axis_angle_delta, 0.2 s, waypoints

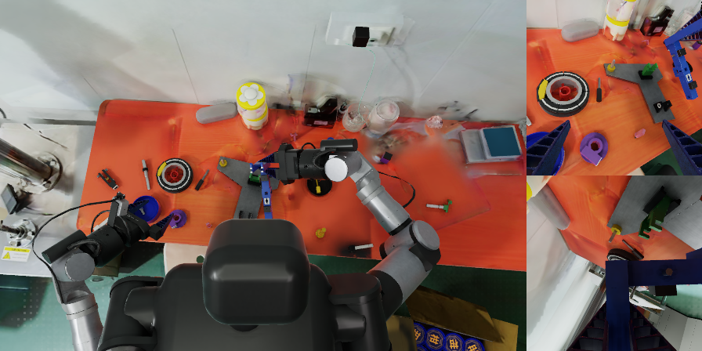R 420 -35 184, 25 76 -60, -88 -8 -46, 20. L 280 275 205, 67 -56 -49, -48 -83 29, 103. Camera 41 -34 1244, 31 0 -95, -1 -100 0

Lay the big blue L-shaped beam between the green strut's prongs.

right position: 1.2 2.3 -3.3; rotation: 0.56 0.58 -0.60 21.6; gripper: 0.0
left position: 0.0 0.0 0.0
